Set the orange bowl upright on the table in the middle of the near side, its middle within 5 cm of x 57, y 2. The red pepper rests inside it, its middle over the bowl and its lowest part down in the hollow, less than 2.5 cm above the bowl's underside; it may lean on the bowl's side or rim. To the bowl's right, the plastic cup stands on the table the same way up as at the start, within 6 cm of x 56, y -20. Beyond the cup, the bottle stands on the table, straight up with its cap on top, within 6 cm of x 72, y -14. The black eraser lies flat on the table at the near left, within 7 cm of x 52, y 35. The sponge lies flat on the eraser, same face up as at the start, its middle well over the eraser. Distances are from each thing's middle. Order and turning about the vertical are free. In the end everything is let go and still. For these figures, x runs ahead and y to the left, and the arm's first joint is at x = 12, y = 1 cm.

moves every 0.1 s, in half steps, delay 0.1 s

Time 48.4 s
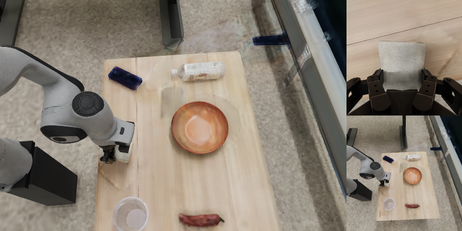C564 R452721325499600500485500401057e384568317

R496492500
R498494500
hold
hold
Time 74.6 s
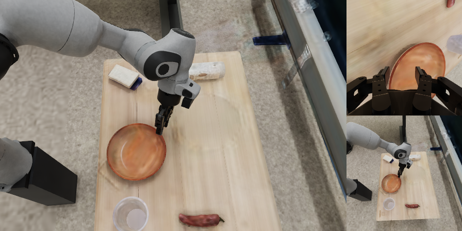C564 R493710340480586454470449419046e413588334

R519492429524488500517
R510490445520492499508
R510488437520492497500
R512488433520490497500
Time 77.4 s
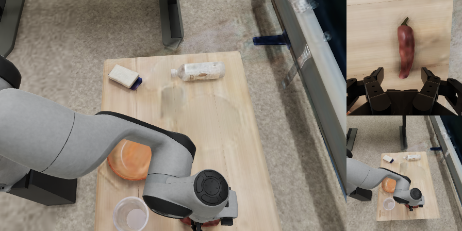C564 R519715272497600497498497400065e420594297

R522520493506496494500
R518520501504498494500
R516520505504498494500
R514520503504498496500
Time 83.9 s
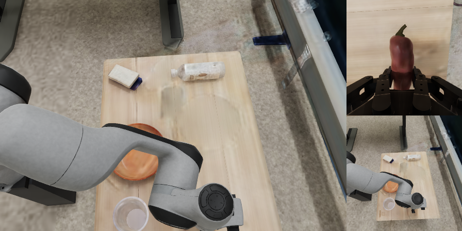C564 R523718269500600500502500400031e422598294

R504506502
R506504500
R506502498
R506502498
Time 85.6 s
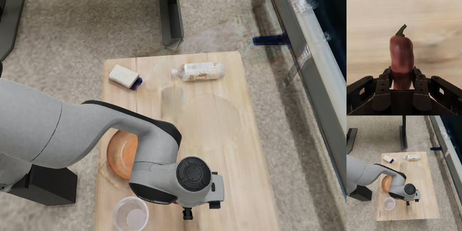C564 R511715285499600501503501400031e414587300

R409484572
R409486572
R411488572
R413490570
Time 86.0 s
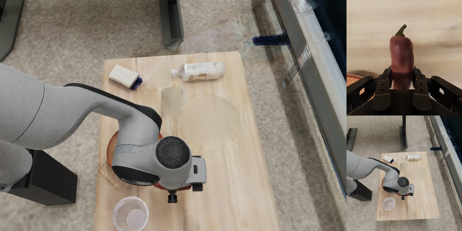C564 R500714296499600501503501400031e407581304

R413492570
R413494570
R415496569
R415500569
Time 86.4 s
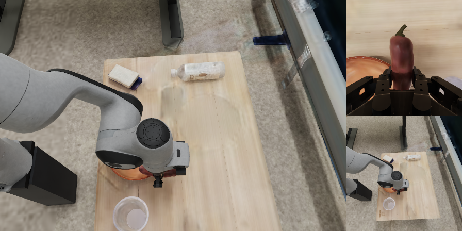C564 R489715306498600501502501400031e401576308

R417502569
R422504565
R428512559
R436516552
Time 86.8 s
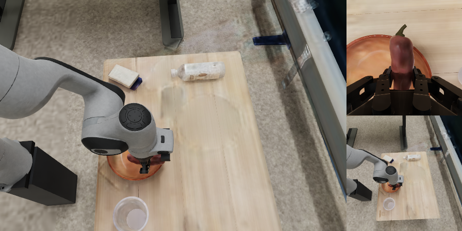C564 R479717316498600501502501400031e397573311

R445518542
R460512529
R473514518
R483516509
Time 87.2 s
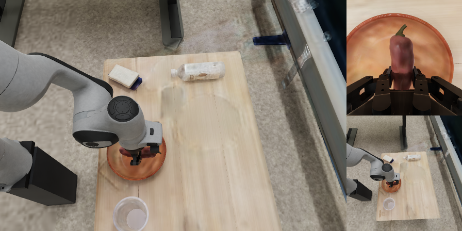C564 R472720323498600501502501400031e396573313

R489518507
R492522505
R494524506
R496526506
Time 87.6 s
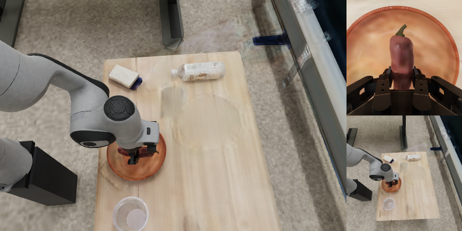C564 R470722324499600501501501400031e396573313

R498528504
R500528502
R502524500
R502518498
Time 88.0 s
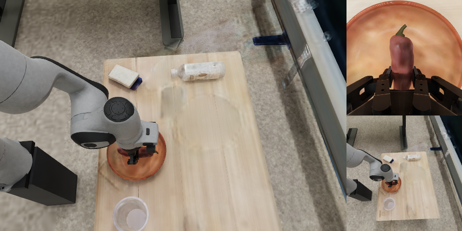C564 R469725324499600501501501400031e398574313

R504512498
R504508500
R504506500
R504506500
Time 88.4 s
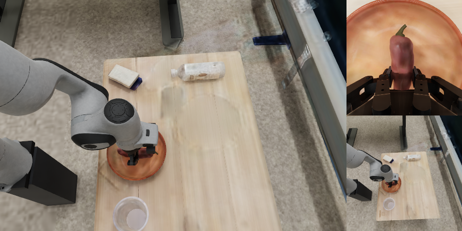C564 R469726324499600501501501400031e399574313

R504506500
R502504500
hold
hold
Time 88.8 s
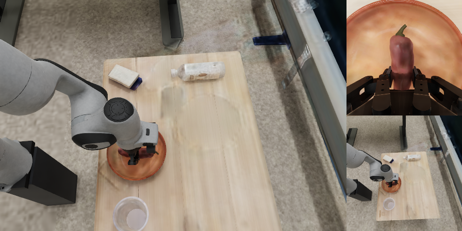C564 R469727324500600500502500400031e400575314

hold
hold
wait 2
R502500500500500500534
R502500500500500500534
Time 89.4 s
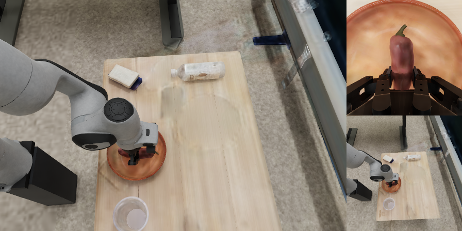C564 R469727324500600500502500400031e400575314

R502500500500500500534
R500500500500500502526
R500500500500500502517
R500500500500500502508
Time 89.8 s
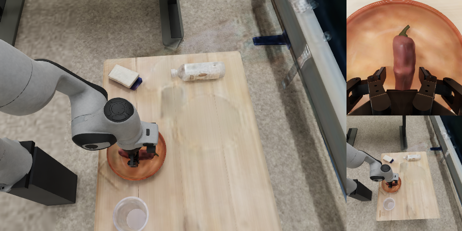C564 R470727324500600500502500400061e400575314

hold
hold
hold
hold
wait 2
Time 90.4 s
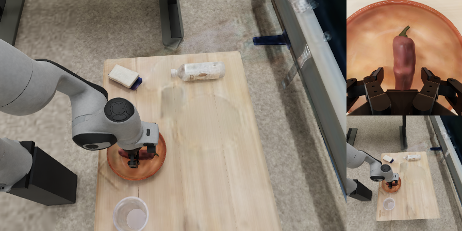C564 R470727324500600500502500400065e400575314

hold
R500476502
R500452502
R512420525500498494500
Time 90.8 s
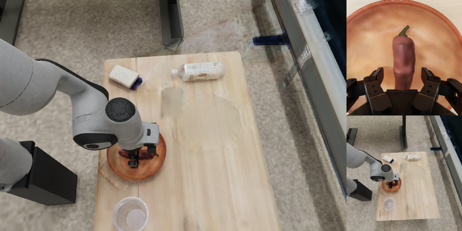C564 R470726324499600500502500400065e399575314

R523394548503498488500
R530400568503496486520
R531418580503498486520
R532442584503498486517
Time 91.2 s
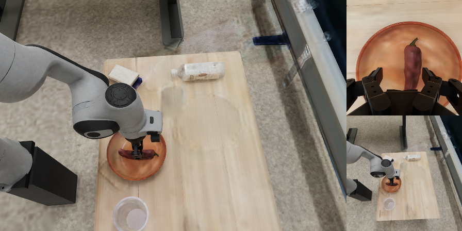C564 R475715330504600500503500400072e394572315

R522466566503500490508
R526480566503500492500
R532486566501500490500
R541488577501498488500
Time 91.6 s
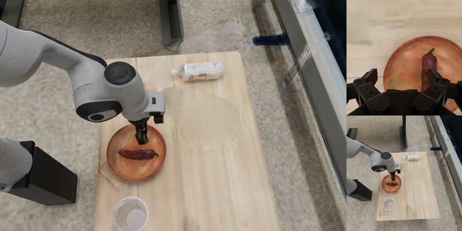C564 R479710342509600501504501400085e391571318

R536494567501498490500
R539498571503498488500
R545500573503498488500
R553500582503498486500
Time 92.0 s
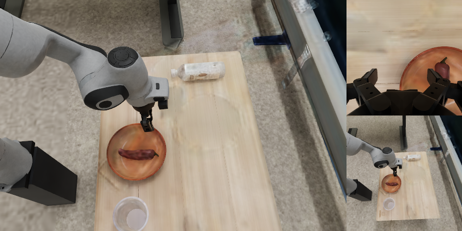C564 R484708352513599501506500400085e393572320

R546502569503498488500
R547502571503498486500
R549502573503498486500
R555502580503498484500
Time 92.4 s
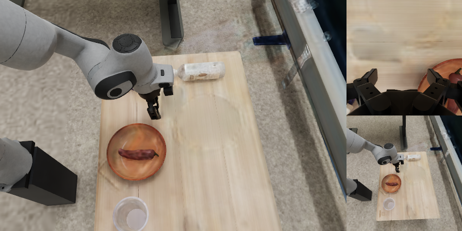C564 R489707362517598501507500400085e397574323

R546502567505498486500
R547502571505498486500
R551502574503498486500
R557500582503498484500
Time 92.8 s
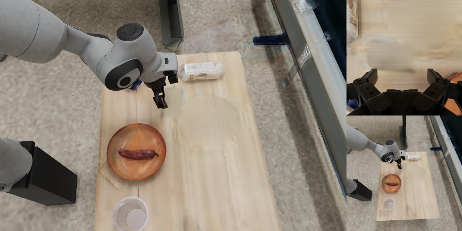C564 R495707373523597502508500400085e401577327

R550500569503498486500
R549500573505498486500
R553502576505498486500
R559500582503498484500
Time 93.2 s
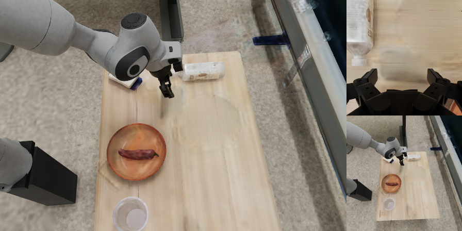C564 R500707383528596502509500400085e405580332

R550502569503498486500
R551504574503498486500
R553506576503496486500
R561506582503496486500
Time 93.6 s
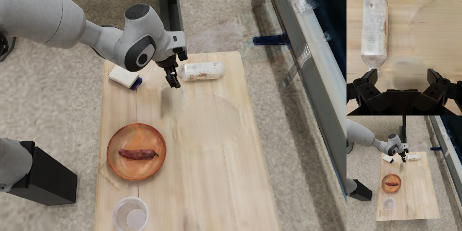C564 R506707394533594503510500400085e408585337

R552506570503498488500
R554514568503498488500
R552520560501498488500
R552522556501498488500
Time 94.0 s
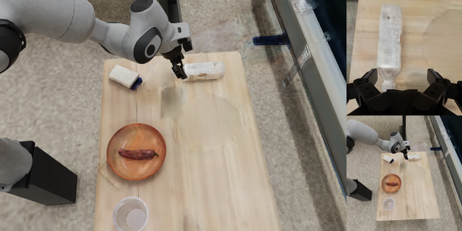C564 R512708404538593504511500401085e412590342

R549520549501498490500
R541516543503498490500
R536516530503500492500
R531516520502500494500
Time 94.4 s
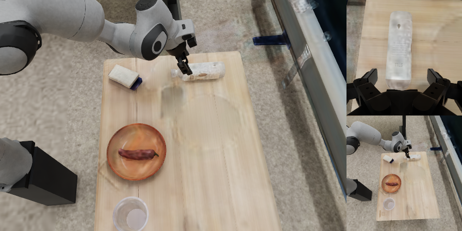C564 R517711410541591505512499401085e415596346

R527516514
R523516510
R521514509
R519514509
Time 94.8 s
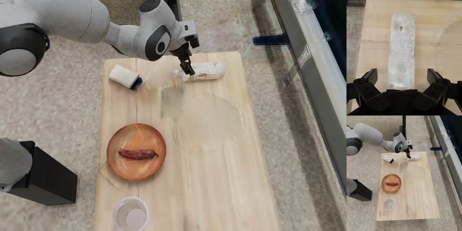C564 R520714412541591504512499401085e417599348

R519512509
R517508509
R513502509
R512498507
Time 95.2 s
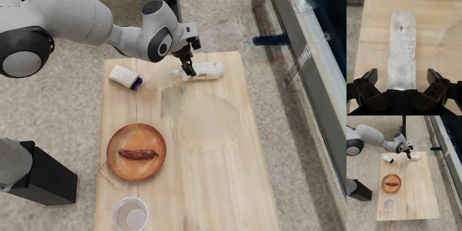C564 R521716412541591504512499401085e418601349

R510496507
R508494507
R508494505
R506496504
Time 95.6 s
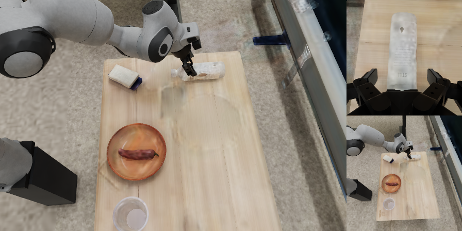C564 R522716412542591504512499401085e418602349

R504498504
hold
hold
hold
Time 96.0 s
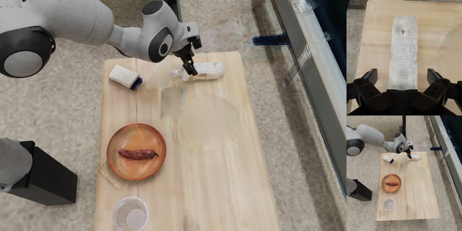C564 R522716413543590505512500401085e418602349

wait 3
R506512498
R512524499500502498500
R518536499500504498500
R522544501500506498500
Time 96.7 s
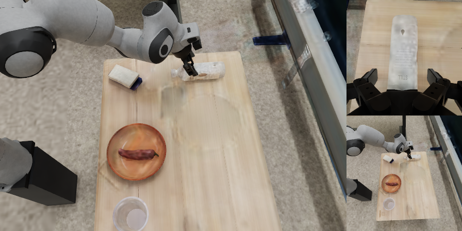C564 R523717413543590505512500401085e419603350

R522544505
R524540508
R522534507
R522528505
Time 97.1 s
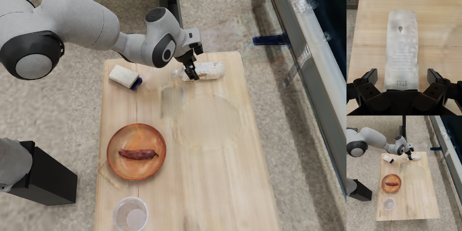C564 R525723413543590504510500400085e421608351

R520522505
R518520503
R514514503
R512512503
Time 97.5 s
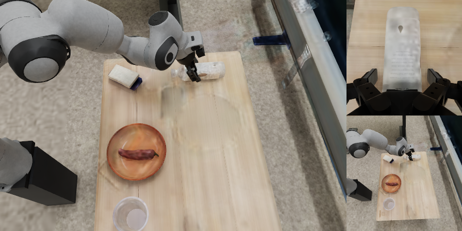C564 R527727413544590504510500400085e422612352

R510506503
R508502503
R506500500500502500460
R504500500500502500460
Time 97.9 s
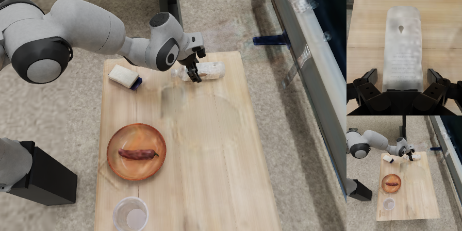C564 R528728413544590504510500400084e423613353

R504500500500502500460
R502500500500500500460
R500502500500500502460
R500502498500500502460
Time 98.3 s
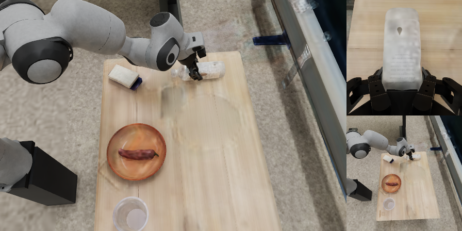C564 R528728414544590504509500400055e423613353

R500502498500500502460
R500502498498500502460
hold
hold
hold
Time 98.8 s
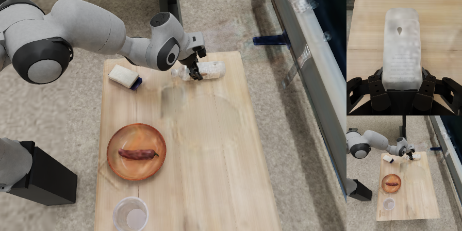C564 R529728414544590504509500400055e423613353

hold
R496488500
R496474500
R496448500
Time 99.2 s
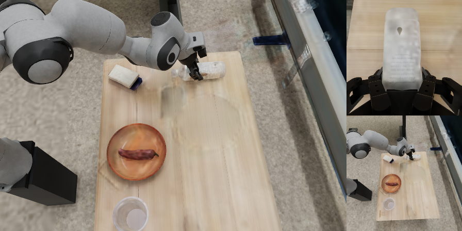C564 R529728413544590503509499400055e423613353

R496422500
R494406498
R490402495
R486424493
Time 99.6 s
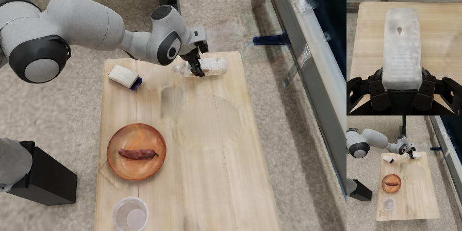C564 R530721414544590503508499400055e422611352

R481452491
R477476488
R477490488
R479492489
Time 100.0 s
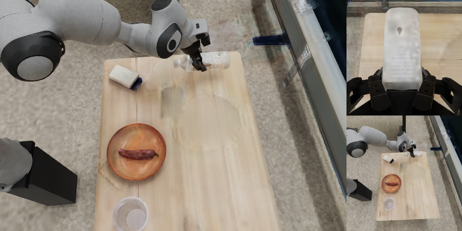C564 R531714415545589503508499400055e421607351

R481488491
R482486493
R486486493
R490490495
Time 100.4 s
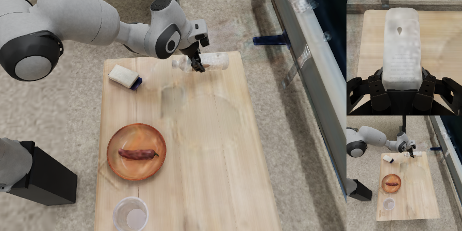C564 R529714414544590503509499400055e420606350

R494496498
hold
R502504502
R504506504
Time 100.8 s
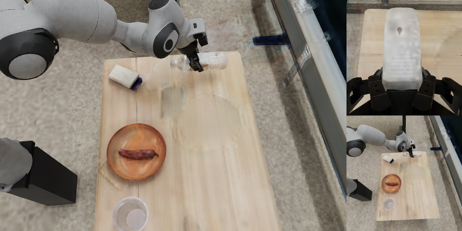C564 R528713413543590503509499400055e419604349

R506504504
R506502504
R506502504
R506502504
R506504504
R506504502
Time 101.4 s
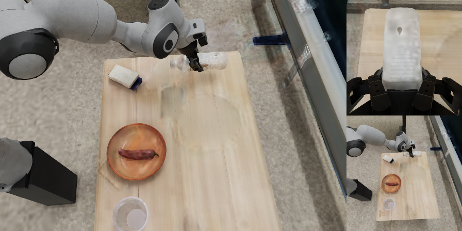C564 R528713413543590503509499400055e419604349

R506504502
R503500484496498504490
R500498466489494507490
R496490438479490513490
R488484413471486518490
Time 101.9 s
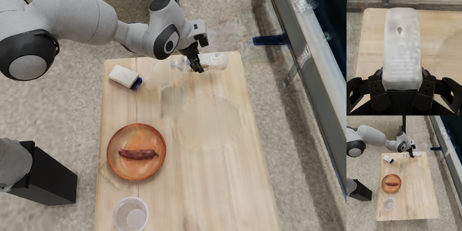C564 R528713411542591503511498401055e420604348

R485478421473488518490
R479470416471486520490
R474466412468486522490
R471468416470486522490
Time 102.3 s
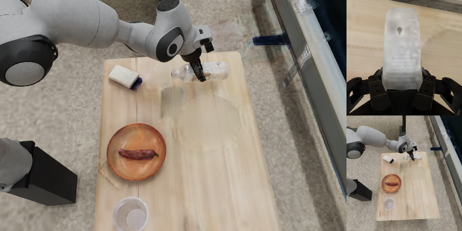C564 R529713399535593494518486403055e421602344

R470468410470486524490
R468468404470484526490
R470470410472486524490
R470470406470484526490
